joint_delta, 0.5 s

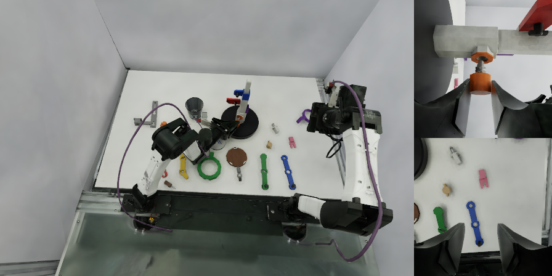R joints -8 71 81 -66 -2 -4, 268 -341 252, 56 -5 -83, -7 -100 1, 45. L joints -43 129 45 84 -5 -92, 368 -59 94, 79 -61 0, 2 3 100, 25. Camera -159 42 930, 47 3 -88, 6 -100 0

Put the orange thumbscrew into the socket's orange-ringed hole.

R500500500500500500501 L506505520489504502475
